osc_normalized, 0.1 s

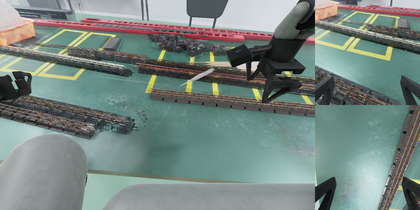R 386 -208 182, 1 0 -100, 100 0 1, 89. L 455 501 159, 95 17 -26, 18 -98 -1, 89. Base. Camera 65 59 442, 70 0 -72, 0 -100 0

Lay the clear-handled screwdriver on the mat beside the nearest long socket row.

[0.000, 0.000, 0.000, 0.000, 0.000, 0.000, -0.99, 0.000, 0.000, 0.000, 0.000, 0.000, 0.000, -0.98, 0.030, 0.012, 0.000]
